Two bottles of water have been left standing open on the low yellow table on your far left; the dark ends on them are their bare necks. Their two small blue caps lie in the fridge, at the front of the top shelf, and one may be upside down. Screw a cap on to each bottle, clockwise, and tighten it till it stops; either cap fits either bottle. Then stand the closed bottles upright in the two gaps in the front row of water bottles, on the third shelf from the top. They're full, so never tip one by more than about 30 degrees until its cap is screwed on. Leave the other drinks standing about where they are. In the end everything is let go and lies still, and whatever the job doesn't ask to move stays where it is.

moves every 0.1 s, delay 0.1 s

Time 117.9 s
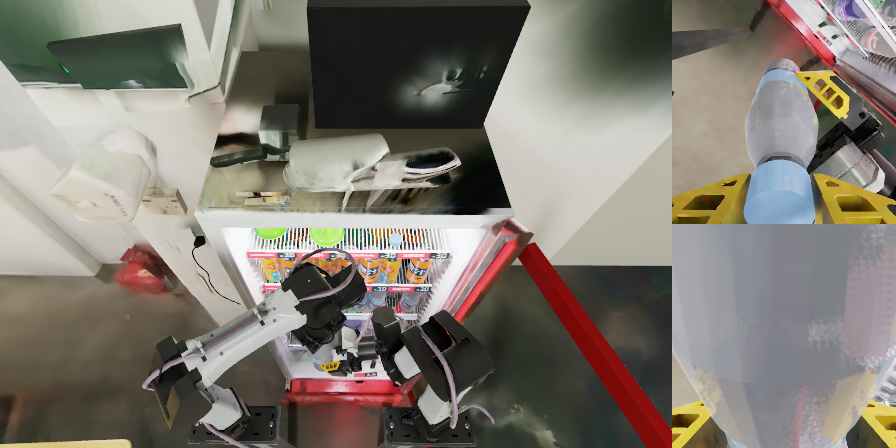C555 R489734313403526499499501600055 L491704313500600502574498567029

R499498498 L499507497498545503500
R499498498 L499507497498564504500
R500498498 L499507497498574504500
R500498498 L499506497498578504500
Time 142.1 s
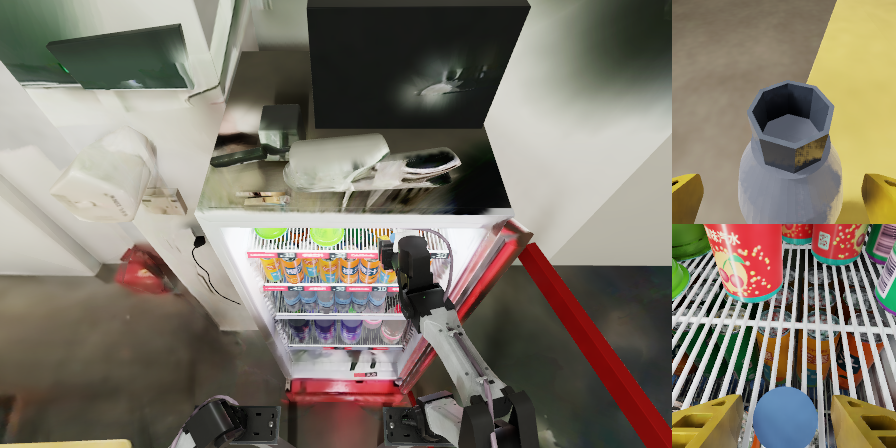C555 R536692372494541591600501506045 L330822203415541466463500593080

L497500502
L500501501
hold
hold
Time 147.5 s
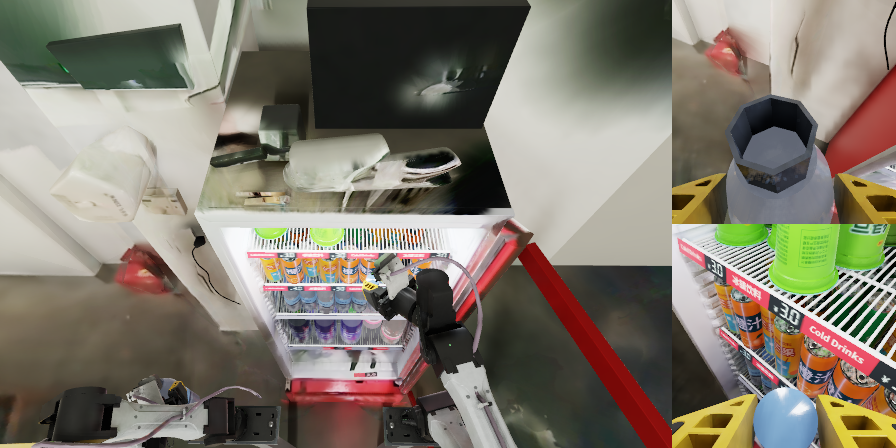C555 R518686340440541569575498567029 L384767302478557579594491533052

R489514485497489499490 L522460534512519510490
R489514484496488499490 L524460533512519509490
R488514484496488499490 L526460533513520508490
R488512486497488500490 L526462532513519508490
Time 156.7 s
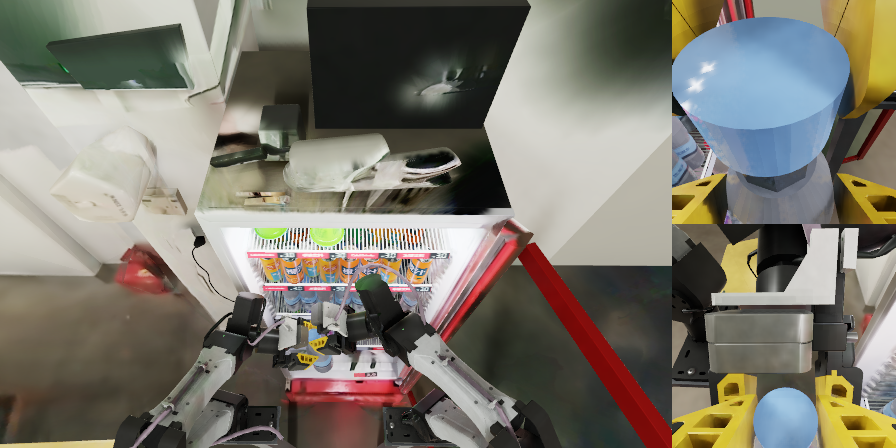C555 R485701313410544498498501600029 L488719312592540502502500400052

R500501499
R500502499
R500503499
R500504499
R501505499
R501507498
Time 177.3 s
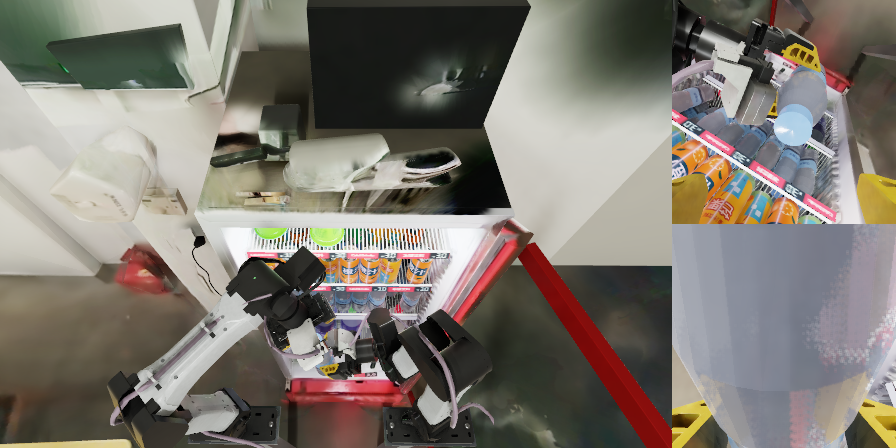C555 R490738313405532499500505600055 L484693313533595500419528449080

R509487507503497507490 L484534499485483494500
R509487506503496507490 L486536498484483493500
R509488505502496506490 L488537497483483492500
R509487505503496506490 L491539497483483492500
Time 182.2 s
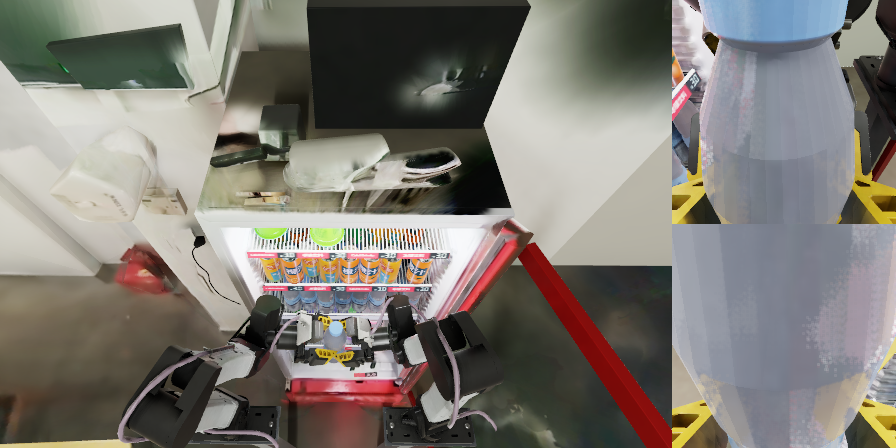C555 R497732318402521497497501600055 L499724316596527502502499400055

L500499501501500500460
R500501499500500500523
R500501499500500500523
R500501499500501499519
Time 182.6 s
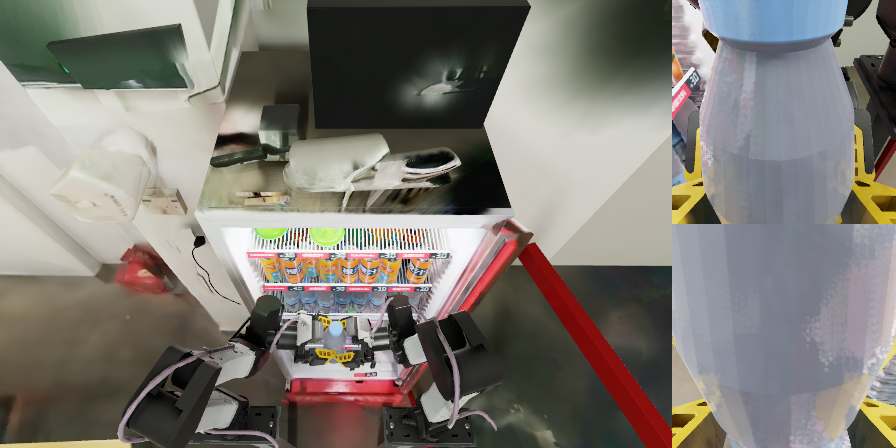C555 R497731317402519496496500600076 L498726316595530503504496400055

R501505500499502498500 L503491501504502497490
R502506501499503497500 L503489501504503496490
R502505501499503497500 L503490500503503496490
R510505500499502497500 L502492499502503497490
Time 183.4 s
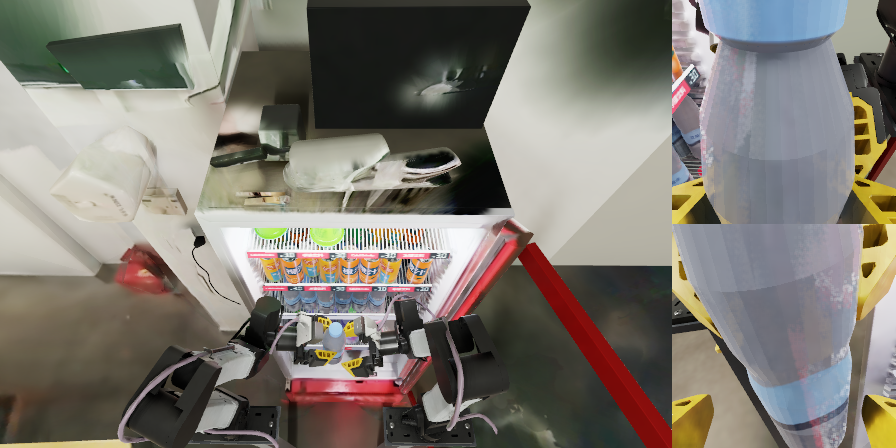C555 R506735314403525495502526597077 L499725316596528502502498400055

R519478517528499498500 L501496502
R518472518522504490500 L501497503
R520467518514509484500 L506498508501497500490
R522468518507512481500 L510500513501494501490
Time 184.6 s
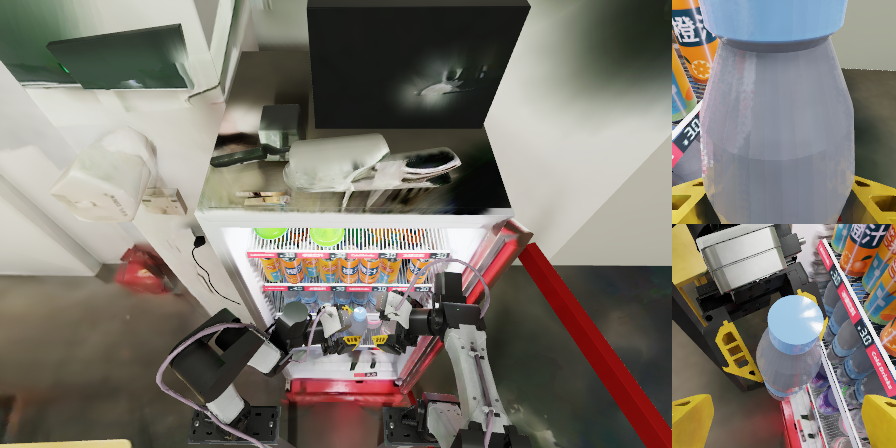C555 R525708324426562526530497595077 L516730329591530528529501404055

R524478506500514486500 L515520531499473502490
R527476503498516484500 L516522533500470501490
R523479504499514487500 L512518527500475501490
R526477503500515486500 L510520528500472500490
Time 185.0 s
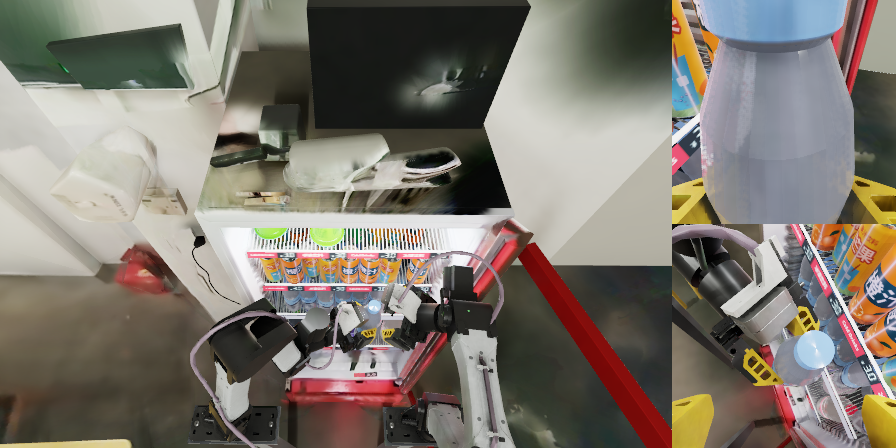C555 R531700325439571535540490591077 L524737335585531543545500411054

R530476500498517485500 L512522530501469499490
R531473501500517484500 L518527531502466499490
R529474501501516485500 L515530529502464499490
R521486500500512490500 L509530528503462498490
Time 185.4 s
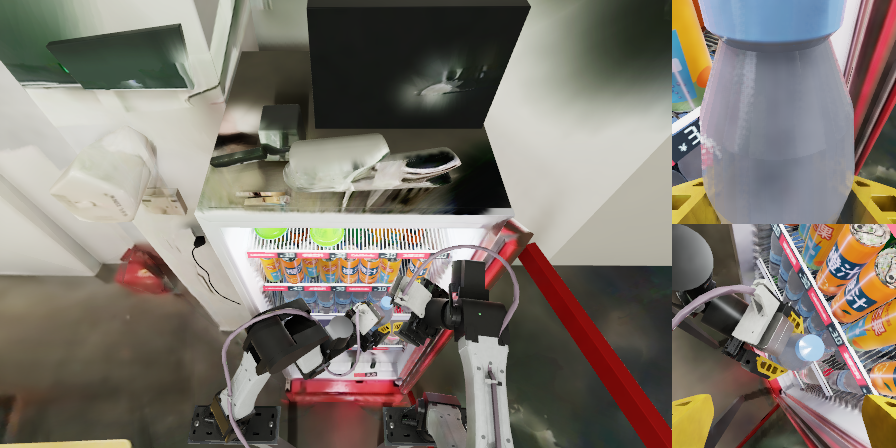C555 R538692325454579542550484585077 L534745340574531559562501422054

R514494501499509494500 L506529528504461498490
R509498500499506497500 L503528526505460497490
R506497500499504498500 L501529524505460497490
R504497499500504498500 L497531520505461497490
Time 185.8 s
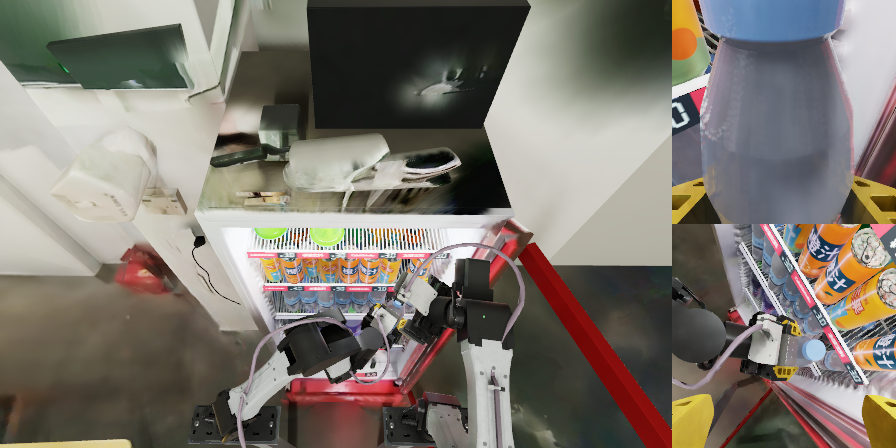C555 R541691325460581544553482583077 L544756347556528578581501441054

R504497499500503499500 L494533518506461498490
R503497500 L486521513506469499490
R501498500 L484518510506470498490
L484516508506470498490
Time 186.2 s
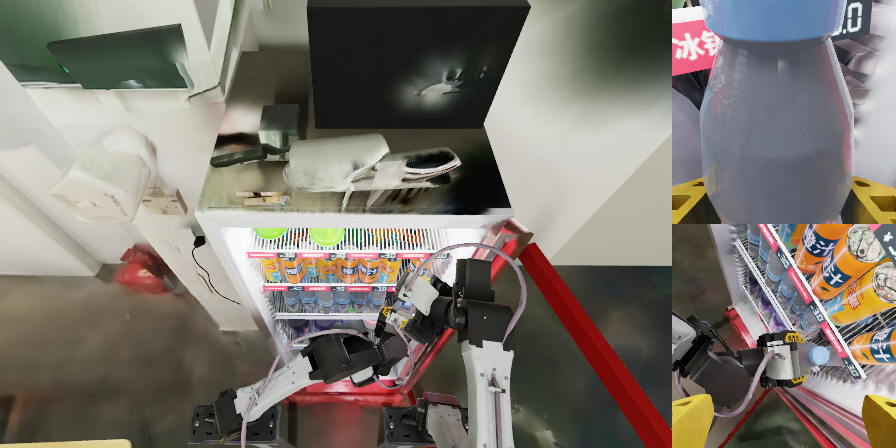C555 R542690325462581545555481582077 L548765351537524589592502461054

L487519506507472498490
L483514501506477499490
L480513500505479501490
L480511501505479501490
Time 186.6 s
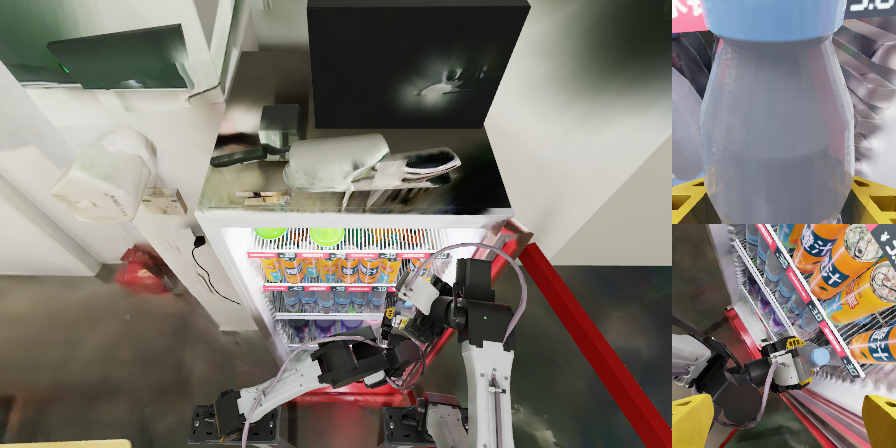C555 R542690325462581545555481581077 L550770353525521594597500474054

L482511500506480500490
L483511498506481500490
L481510496505483502490
L480510496505483502490
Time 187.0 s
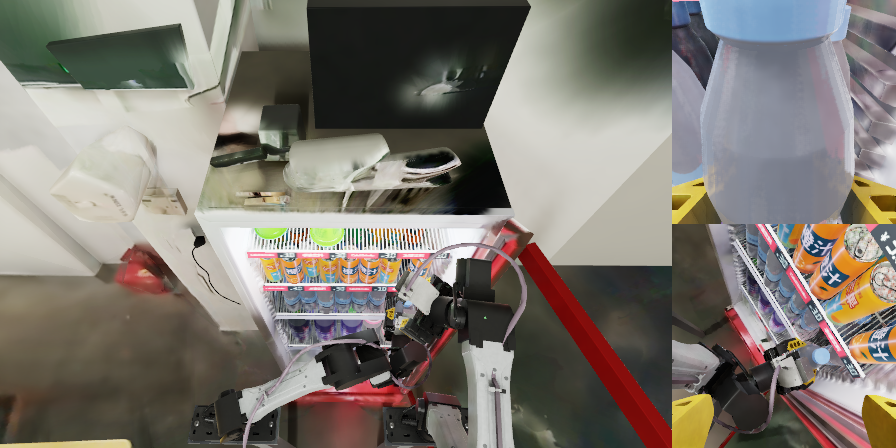C555 R542690325462581545555481581077 L552772355518519597598499482054

L481509496505483502490
L482510496505482502490
L481508495505484502490
L479505494505486501490
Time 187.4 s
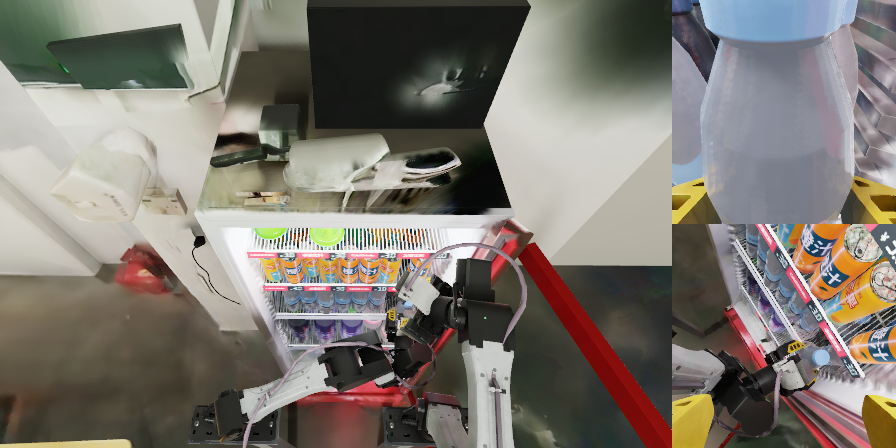C555 R542690325462581545555481581077 L553775355512518598599499488054

L478503494505487502490
L479502494505487502490
L479502494505488502490
L480503494504488503490
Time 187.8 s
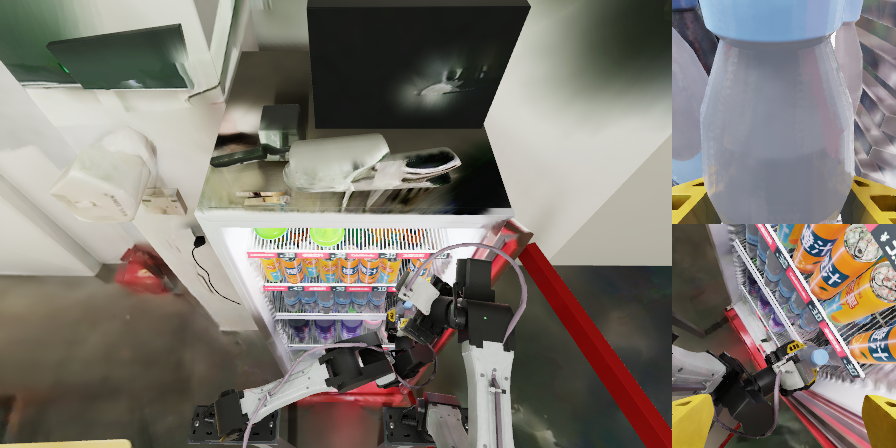C555 R542690325462581545555481581077 L552775355510517598600499490054

L481502495504489503490
L483500497504490502490
L485497500503492501490
L488496501503493501490
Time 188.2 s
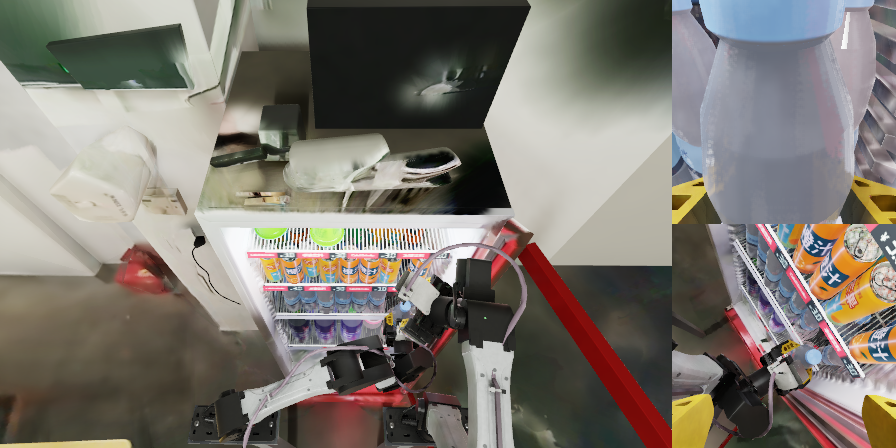C555 R542690325462581545555481581077 L549776354505516599600501495054

L491496501502495501490
L494497501501497500490
L497498501
hold
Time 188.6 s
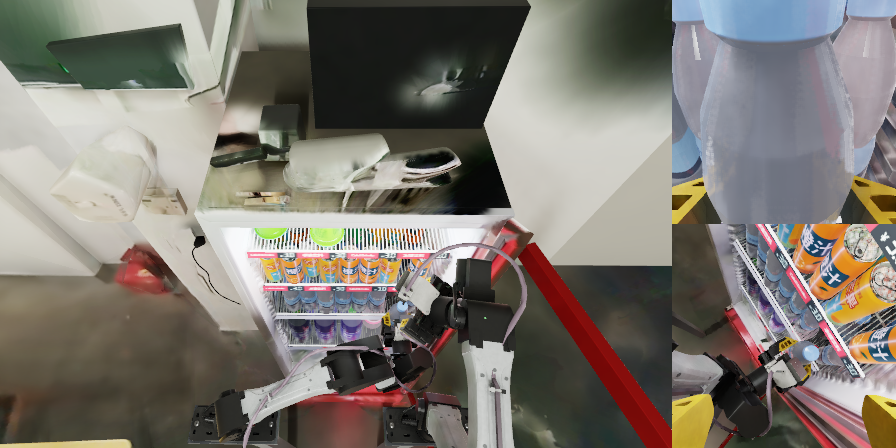C555 R542690325462581545555481581077 L547775354501513599600501499054

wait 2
L500500506
L500501511
L501501519
L502502527
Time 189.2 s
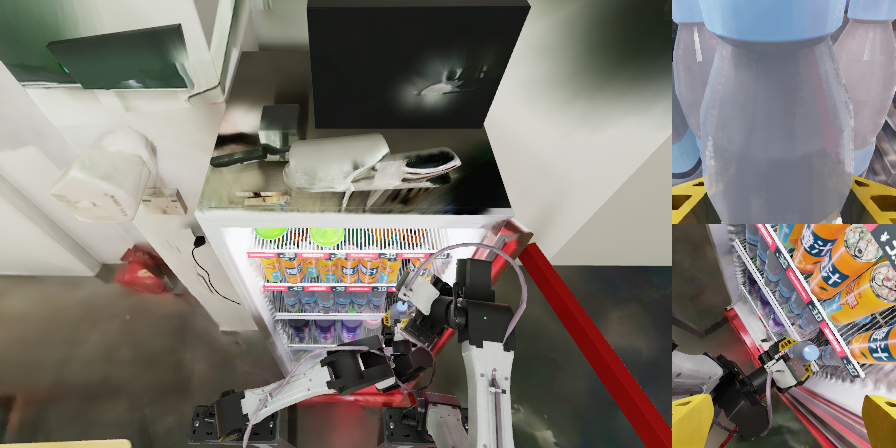C555 R542690325462581545555481581077 L548775355501513599600499499054

L502503534
L502505534
L503505524500502502490
L504505519500503502490
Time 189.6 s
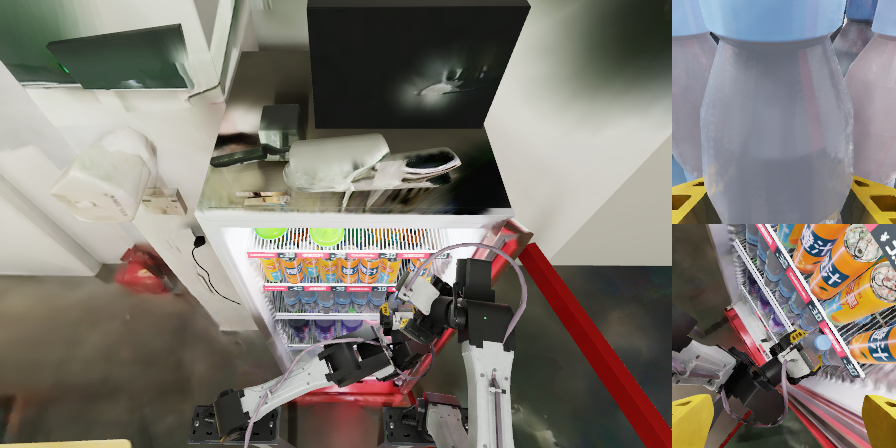C555 R542690325462581545555481581077 L546775364499513599600499502054

L506505517499503502490
L506504516499503502490
L505502517499503501490
L504503516499503502490
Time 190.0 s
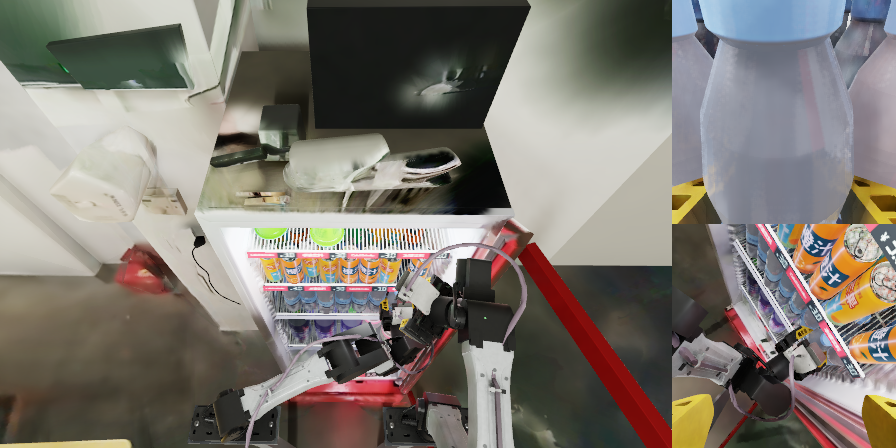C555 R542690325462581545555481581077 L547775367499513599600499501054

L504504514499503502490
L504507511499503502490
L504509508
L504511507
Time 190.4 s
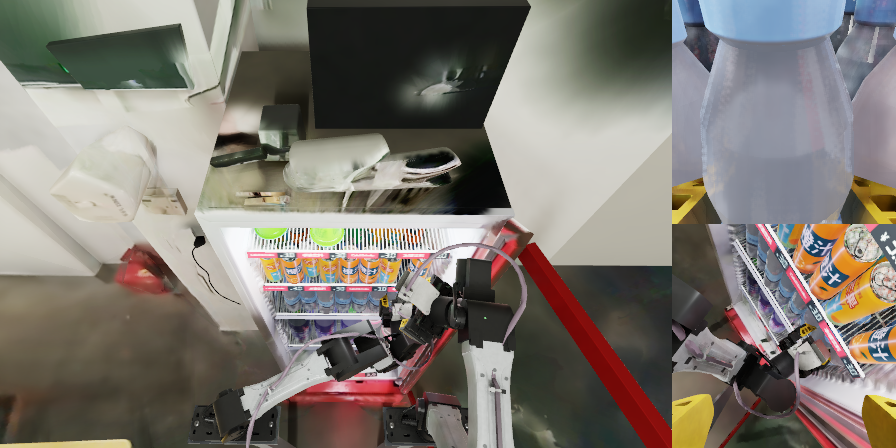C555 R542690325462581545555481581077 L547776369500513599600500500054

L504510507
L503507507
L503505507
L503503507
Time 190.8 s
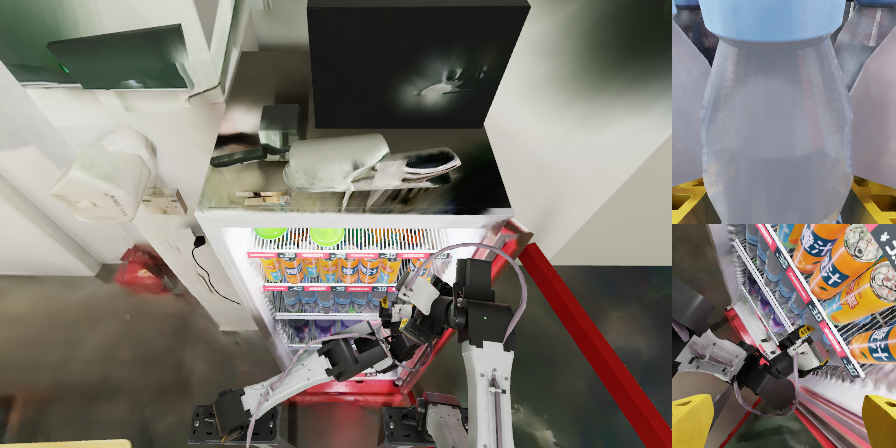C555 R542690325462581545555481581077 L547777369500513599600500500054

L503503507
L503503507
L503503507
L502503506
L502503503
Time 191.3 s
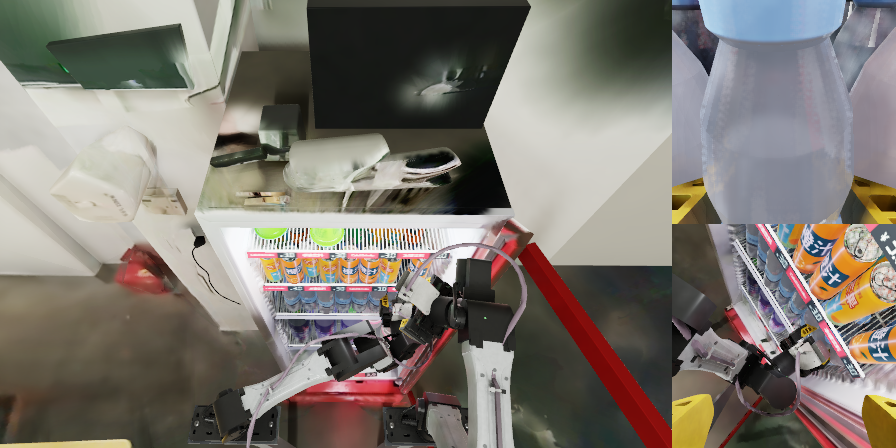C555 R542690325462581545555481581077 L548777370501513599600500499054

L501503501
L501503500
L500503500
L500502500
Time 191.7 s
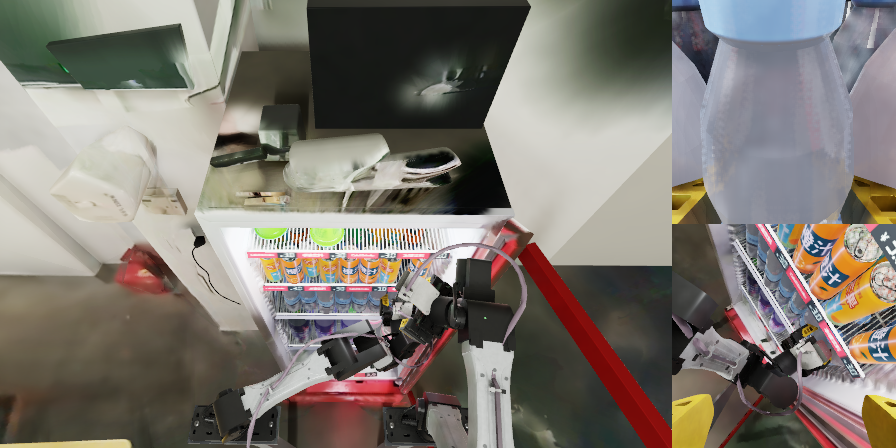C555 R542690325462581545555481581077 L548778370501513599600501499054

L500502500
L500503500
L500502500
L500502500
L500502500
L500502500
L500502500500500500514
L499502500500500500508
L499502500500500500506
L497505499
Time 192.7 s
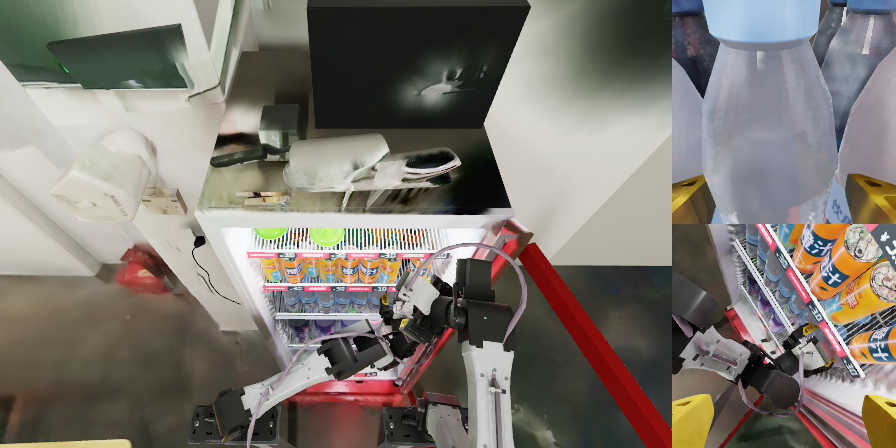C555 R542690325462581545555481581077 L549777371502513599600500498062

L497505495
L497505491
L497505485499500501508
L497505480499500502508
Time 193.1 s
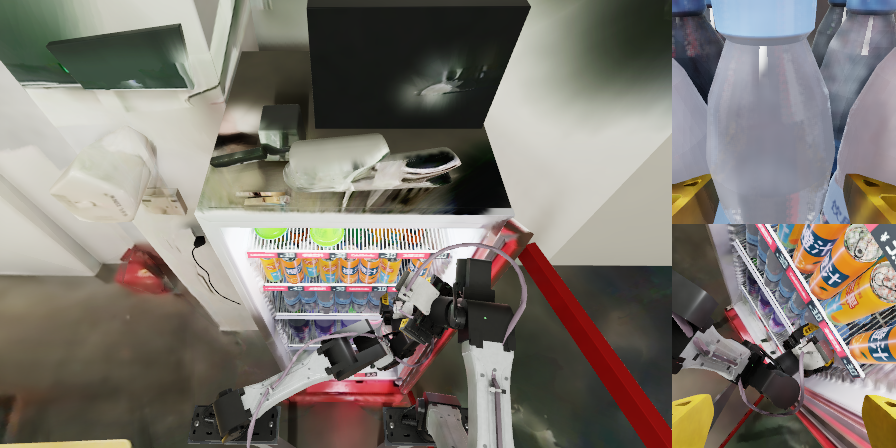C555 R542690325462581545555481581077 L549777371502513599600499498065

L496504474499500502515
L497500469500499501511
L499493465500499500505
L500486465
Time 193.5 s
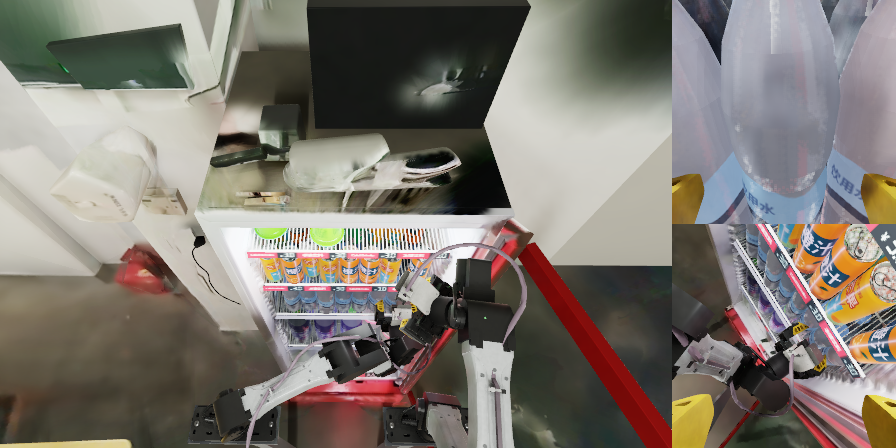C555 R542690325462581545555481581077 L546782364502516599600503497080

L503480467502498497500
L505477477502498497500
L503478480502498497500
L501480482502498498500
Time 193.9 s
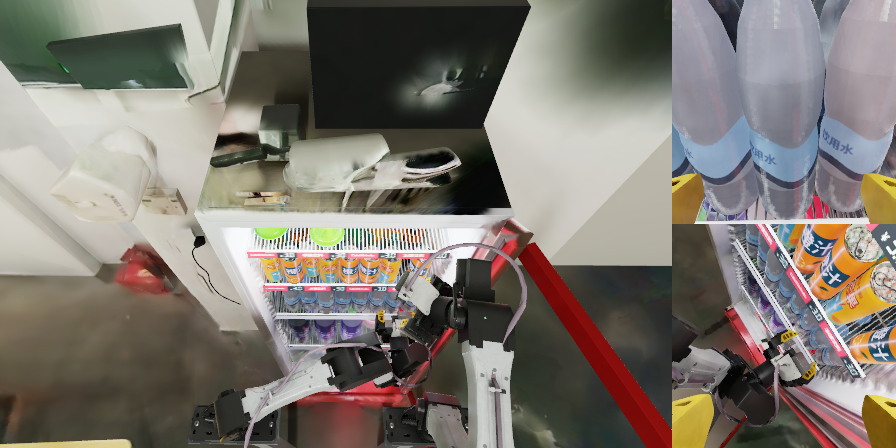C555 R542690325462581545555481581077 L547780357502515599600502497080

L501482481
L503482481
L503481481
L503481482
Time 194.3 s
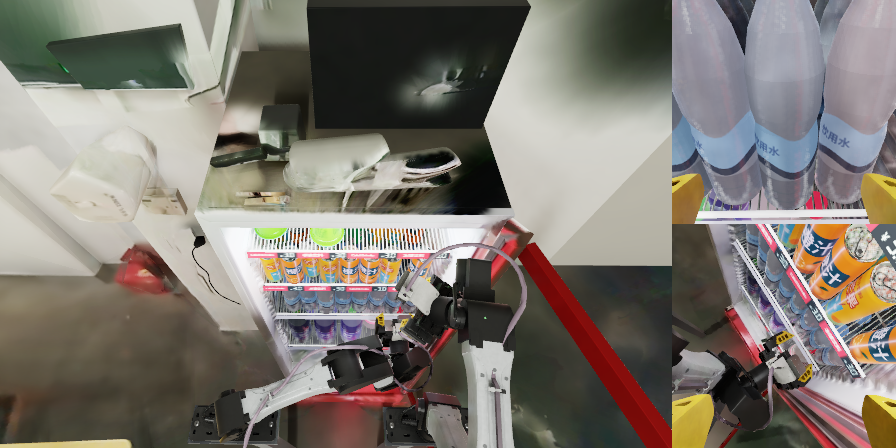C555 R542690325462581545555481581077 L547779354502515599600502498080

L502481483
L502482484
L502483487
L502484489
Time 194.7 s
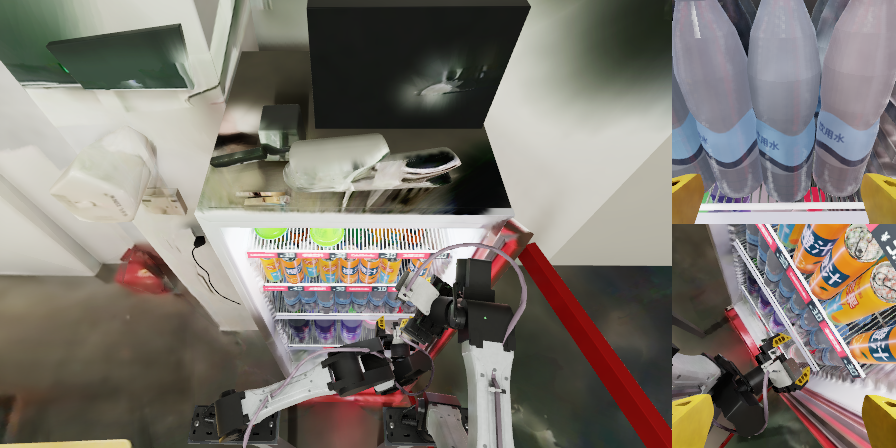C555 R542690325462581545555481581077 L547778352502515599600501498080

L502484490
L502485490
L502484490
L503484490
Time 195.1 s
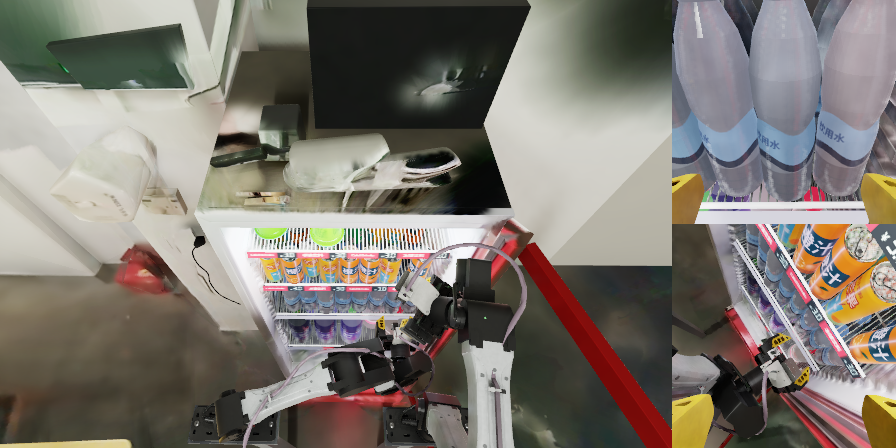C555 R542690325462581545555481581077 L547777351501515599600501498080

L504486492
L502492496
L498499499
L497503500
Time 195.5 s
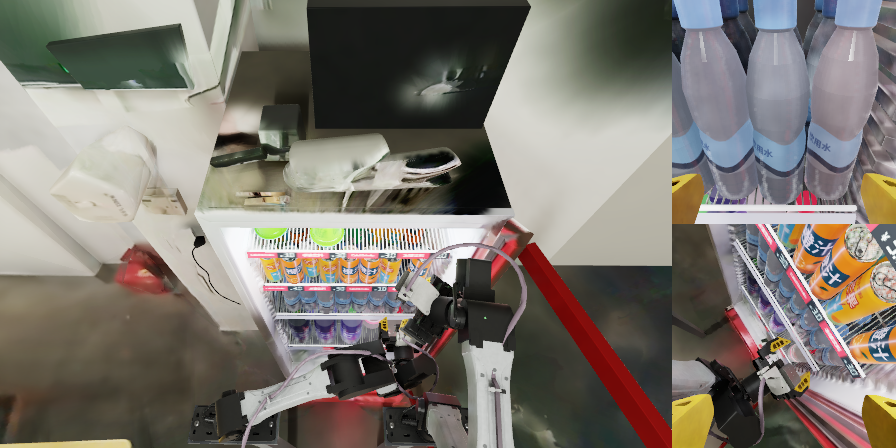C555 R542690325462581545555481581077 L548774349501513599600500499080

L498502500
L499502500
hold
hold
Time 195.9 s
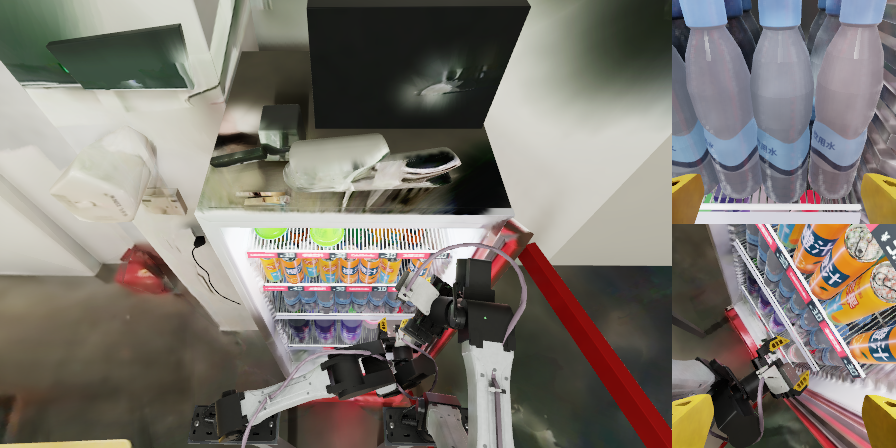C555 R542690325462581545555481581077 L547774349501513599600501499080

hold
hold
hold
hold
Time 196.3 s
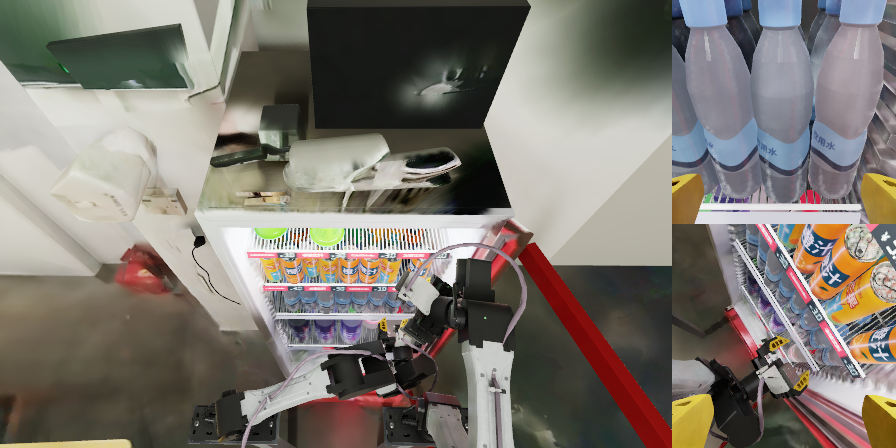C555 R542690325462581545555481581077 L547774349501513599600501499080

hold
hold
hold
hold
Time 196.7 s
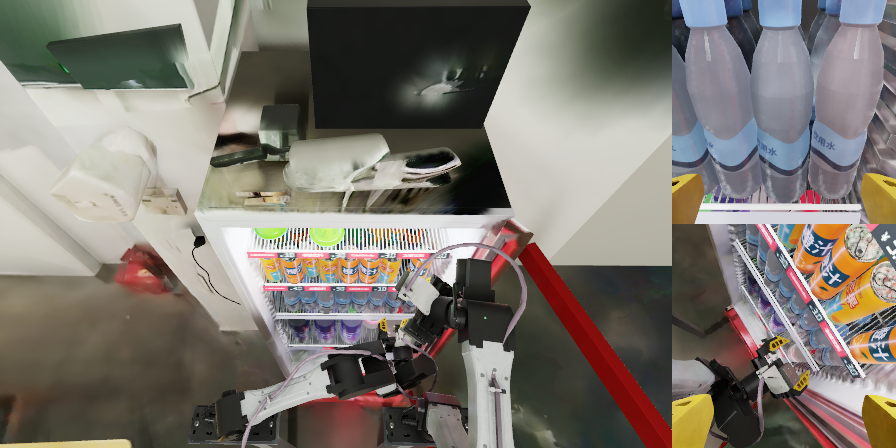C555 R542690325462581545555481581077 L547774349501513599600501499080

hold
hold
hold
hold
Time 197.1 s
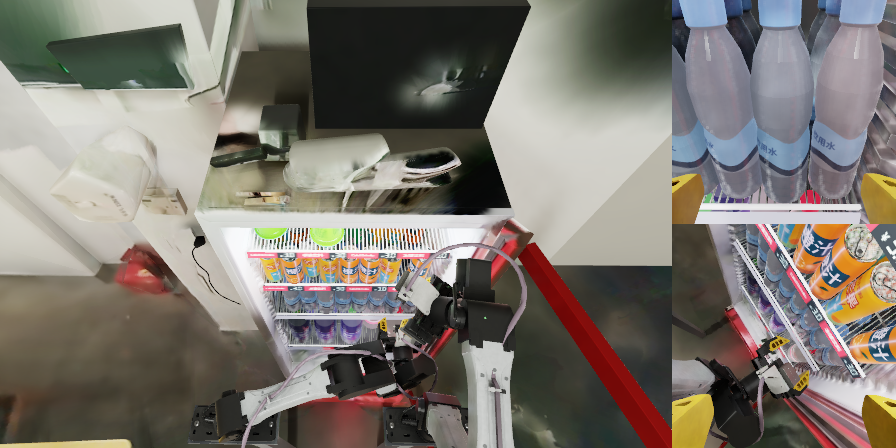C555 R542690325462581545555481581077 L547774349501513599600501499080

done
